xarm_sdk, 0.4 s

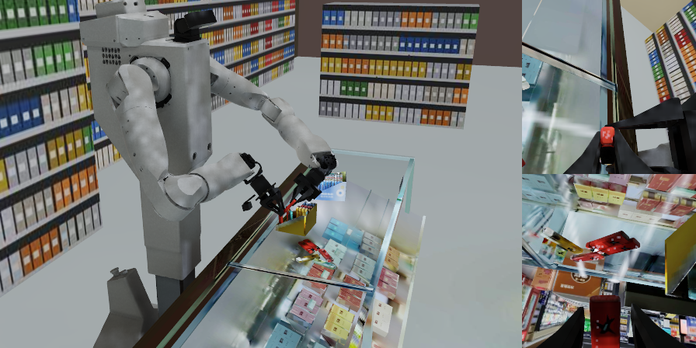R 442 -13 126, 68 -4 -73, -11 98 -16, 37. L 483 -2 161, -33 -86 -40, -79 1 62, 10. Camera 962 -1655 891, -32 88 -34, 94 34 0
right.set_servo_cartesian([442.3, -13.1, 125.5, -167.9, 41.7, -165.6])
right.set_gripper_position(349)
left.set_servo_cartesian([482.6, -2.3, 161.2, 122.9, -42.5, -44.6])
left.set_gripper_position(93)

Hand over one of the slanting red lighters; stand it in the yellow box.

right.set_servo_cartesian([428.4, -17.4, 140.8, -169.6, 40.2, -168.0])
right.set_gripper_position(351)
left.set_servo_cartesian([483.0, -1.9, 162.9, 122.6, -42.4, -44.6])
left.set_gripper_position(0)
